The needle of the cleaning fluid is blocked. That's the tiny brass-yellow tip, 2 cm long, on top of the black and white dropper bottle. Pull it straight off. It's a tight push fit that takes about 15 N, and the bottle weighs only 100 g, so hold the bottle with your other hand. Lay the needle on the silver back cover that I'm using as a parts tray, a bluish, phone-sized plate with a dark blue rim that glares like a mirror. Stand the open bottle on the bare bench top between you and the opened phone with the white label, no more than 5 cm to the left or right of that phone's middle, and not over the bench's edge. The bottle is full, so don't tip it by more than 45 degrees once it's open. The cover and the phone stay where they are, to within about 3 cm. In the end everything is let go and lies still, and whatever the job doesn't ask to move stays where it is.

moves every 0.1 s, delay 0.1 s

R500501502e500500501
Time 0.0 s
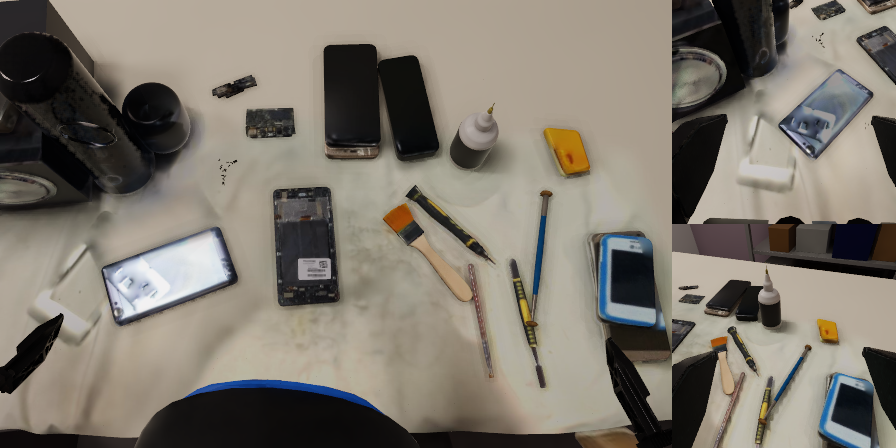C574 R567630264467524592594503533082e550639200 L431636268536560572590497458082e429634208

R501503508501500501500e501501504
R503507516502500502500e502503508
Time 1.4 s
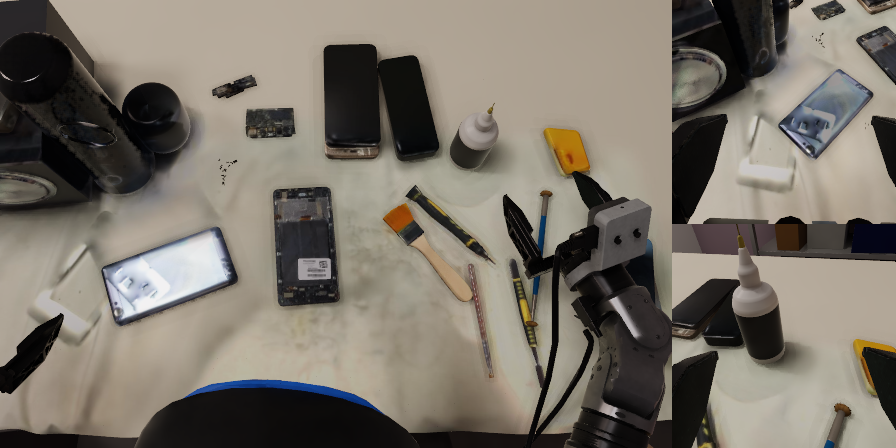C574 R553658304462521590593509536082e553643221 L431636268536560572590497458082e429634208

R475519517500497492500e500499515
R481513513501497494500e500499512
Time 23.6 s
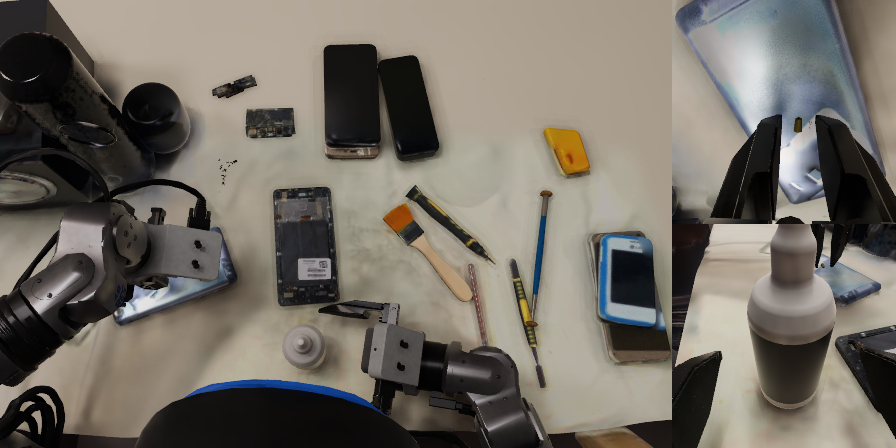C574 R495666259404525514515500599078e551642210 L450674281506600498495499400022e424622246

R513494498 L503495497499501499524
R510495499 L503492496498501499519
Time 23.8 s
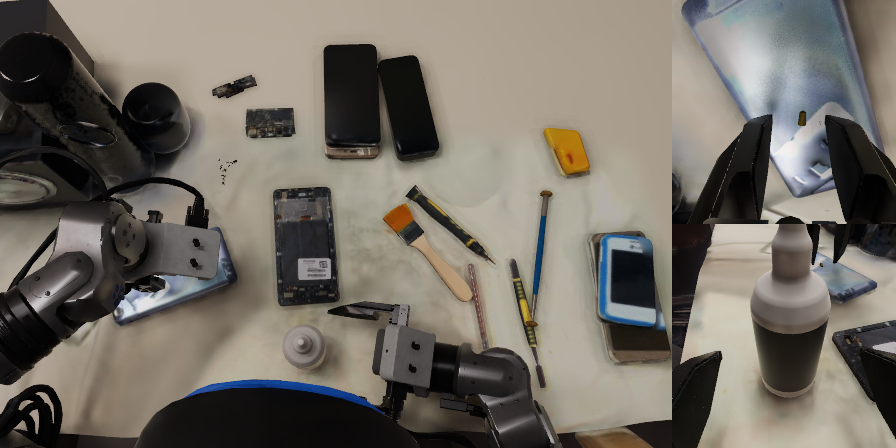C574 R497665259404525514515500599078e552641209 L450674281505600499495499400034e424621246

R508496499 L502489498499500499509
R508497499 L503489499
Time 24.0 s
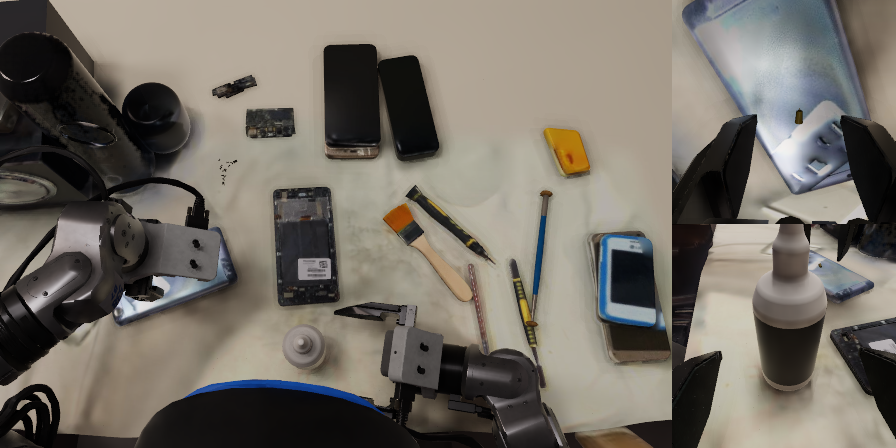C574 R499664258404525514515500599078e553641208 L450672281505600499495499400048e424620246

R507497499 L503489499
R505498499 L502493499
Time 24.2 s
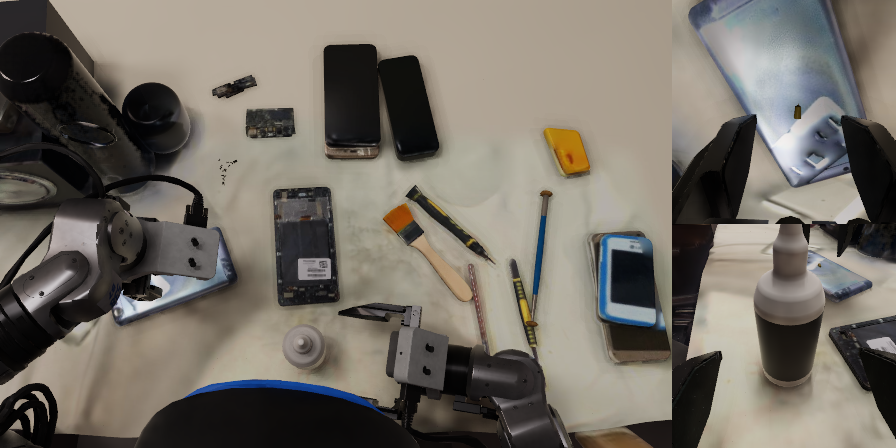C574 R500664258404525514515500599078e554640208 L450670281505600498495499400048e423619246

R505498499 L502494499499500499519
R505498499 L502493500499500499519e498490503
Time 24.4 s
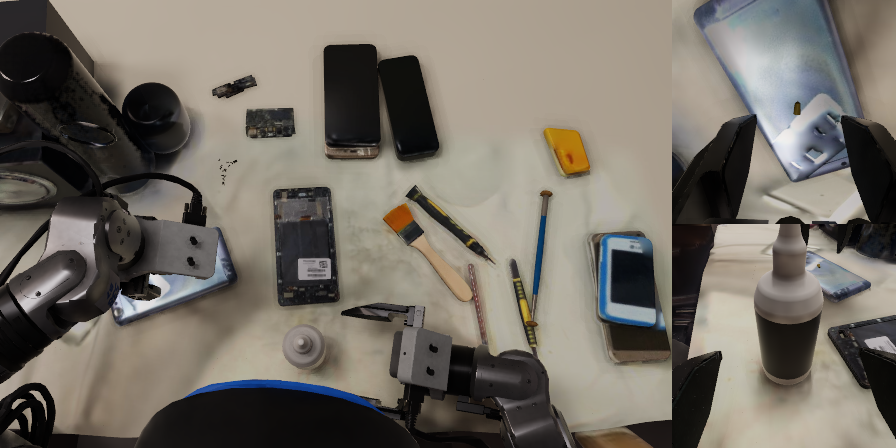C574 R500663258404525514515500599078e554640208 L450669281505600498495499400052e423619246

R506498499 L502492500500500499510e498489503
R505498499 L502495496
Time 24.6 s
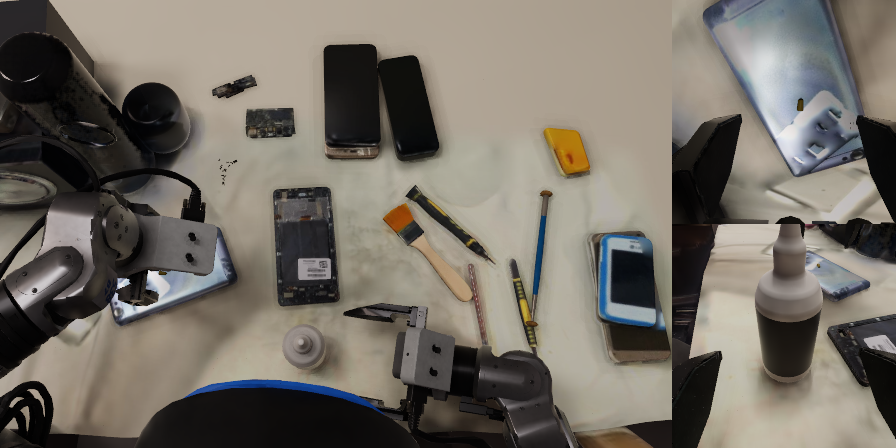C574 R501663258404525514515500599078e554640208 L450667282505600499495499400066e423617247

R505499500 L503497495
R505499500 L502496498
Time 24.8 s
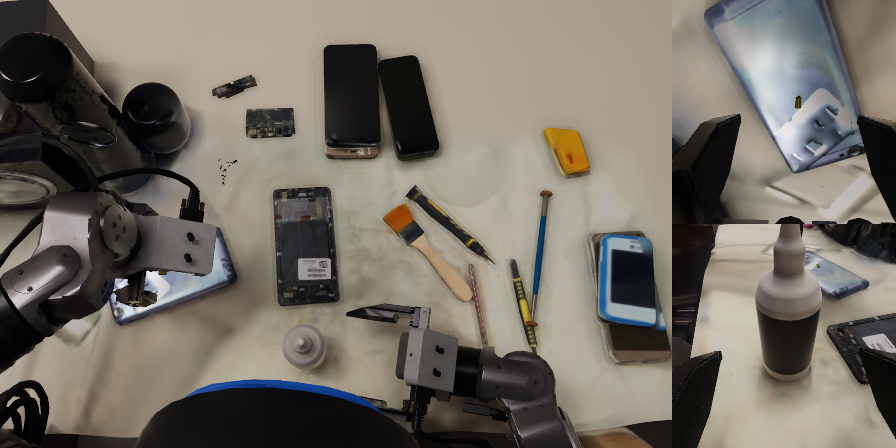C574 R502663258404525514515500599078e555639208 L450667281506600499495499400066e423616247

R505499499 L502495499
R505499499 L502495499
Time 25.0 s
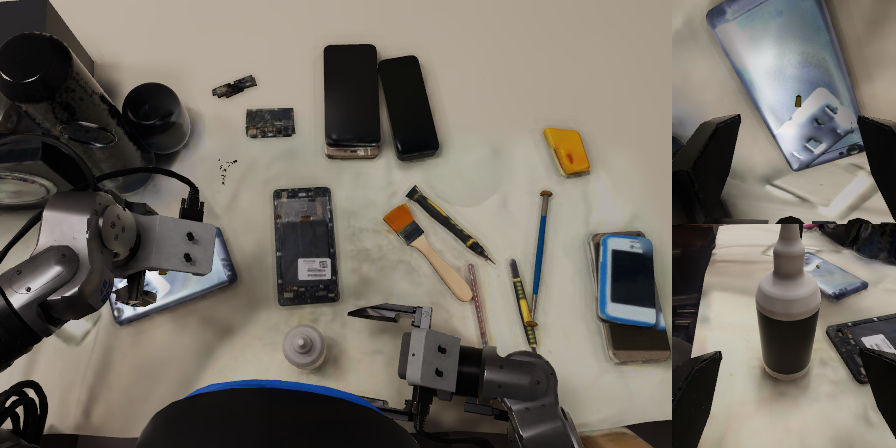C574 R502663258404525514515500599078e555639208 L451666281506600499495499400066e423615247

R505499499 L501495499
R504499500 L501495499
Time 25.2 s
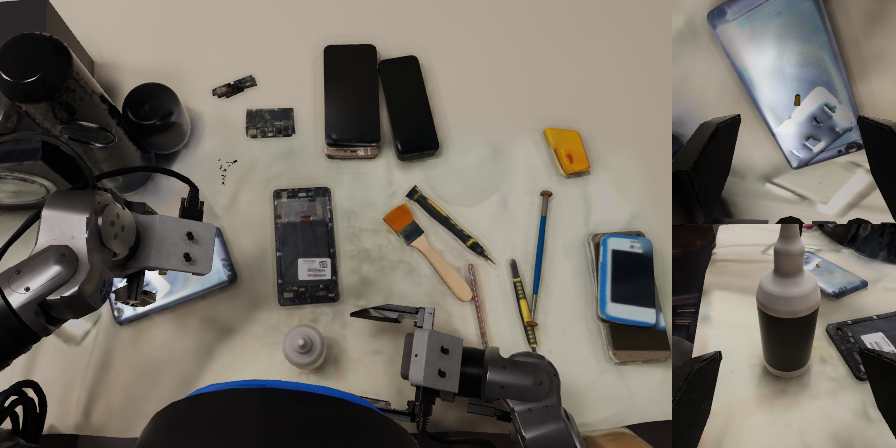C574 R503663258404525514515500599078e555639207 L451665281505600499495499400066e422615247

R504499500 L502496500e499492502
R504499499 L502496500499500499514e500491503
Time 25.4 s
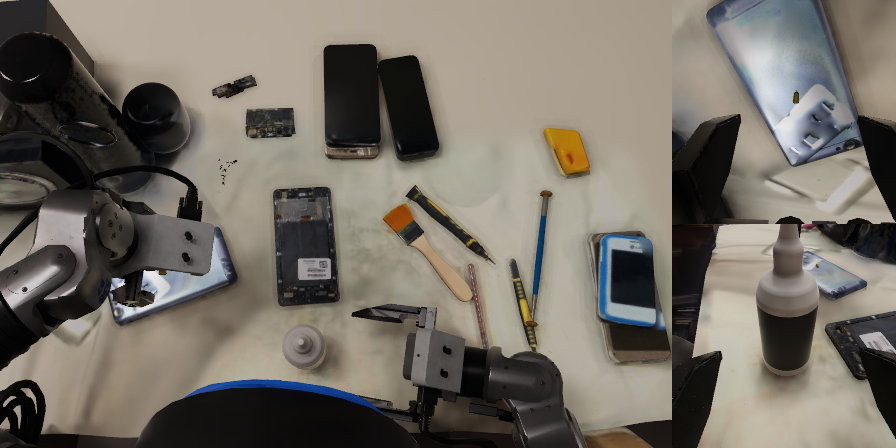C574 R503662258404525514515500599078e555639207 L450664281505600499495499400066e422614247

R505499499 L501498497498500499514
R505499499 L501500495498500499507
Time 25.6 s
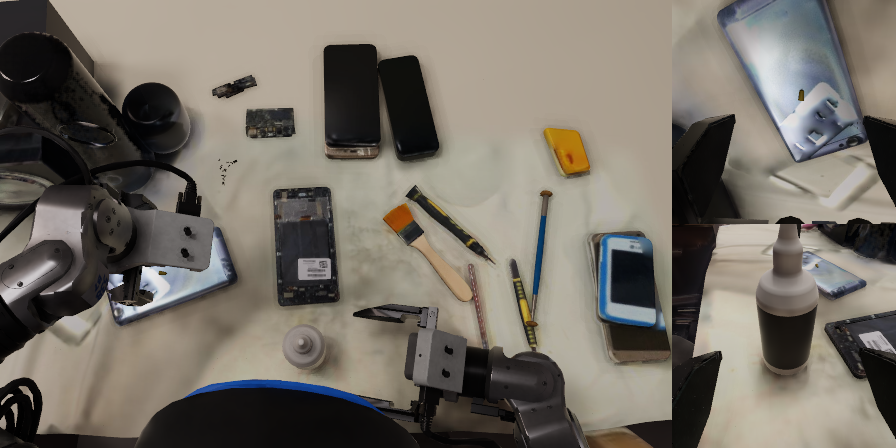C574 R503662258404525514515500599078e556639207 L450663282506600499495499400076e422613248

R506498499 L501498498
R506498499 L502497498
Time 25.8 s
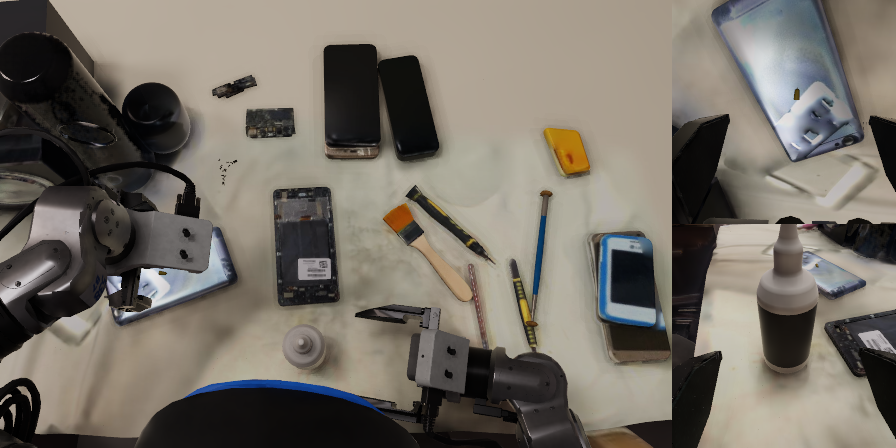C574 R504662257404525514515500599078e556639207 L450663281506600498495499400080e422612248

R506498499 L502496499
R504499500 L502497500
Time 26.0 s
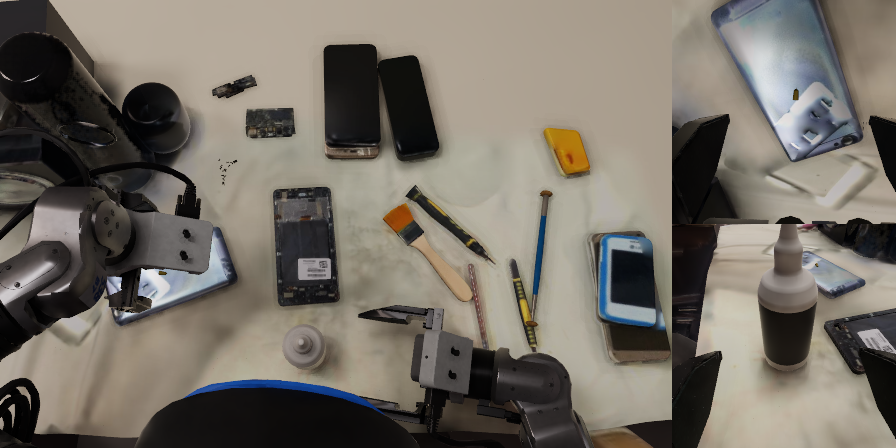C574 R505662257404525514515500599078e556638207 L450663281506600499495499400080e422612247

R503500500 L501498500
R502500500
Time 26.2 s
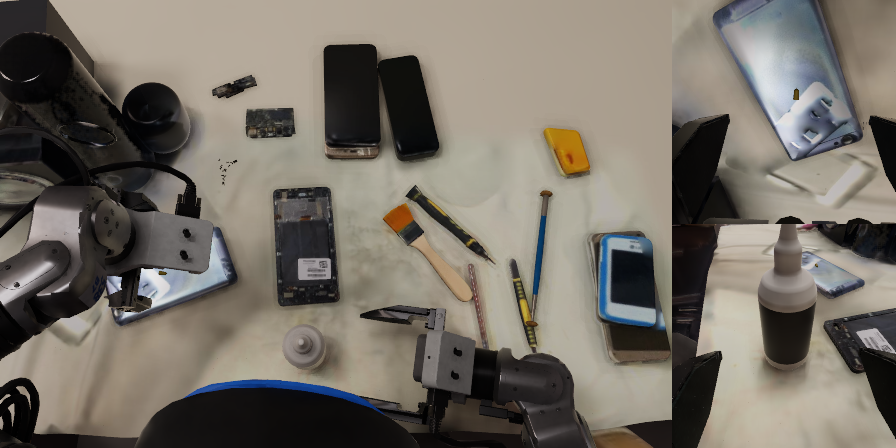C574 R505662257404525514515500599078e556638207 L451662281506600499495499400080e422612248

R502500500
R503500500
